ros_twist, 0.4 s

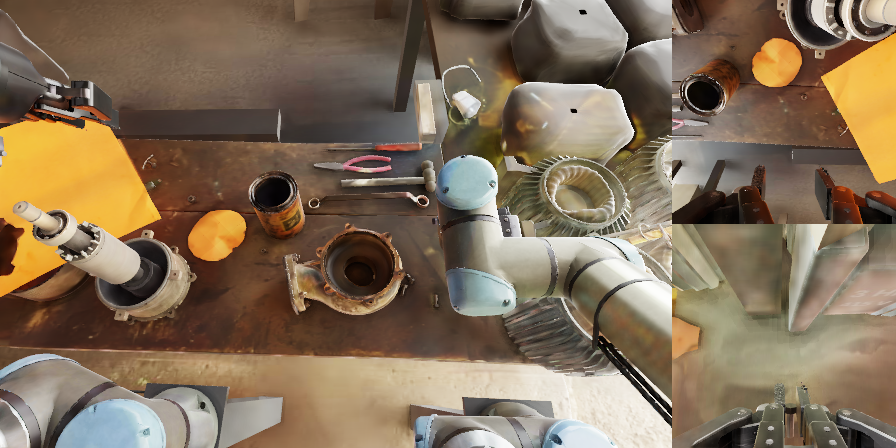R 328 -230 59, -1 -24 -97, -100 0 1, 12. L 395 337 399, 44 -3 -90, 0 100 -4, 44. Camera 81 -8 755, 43 4 -90, 4 -100 -3

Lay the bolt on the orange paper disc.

right_twist: {linear: {x: 0.133, y: 0.141, z: 0.153}, angular: {x: 0.65, y: 0.61, z: -0.73}}
right_gripper: {position: 0.000}
left_twist: {linear: {x: 0.090, y: -0.233, z: -0.118}, angular: {x: -0.45, y: 0.34, z: 0.03}}
left_gripper: {position: 0.024}
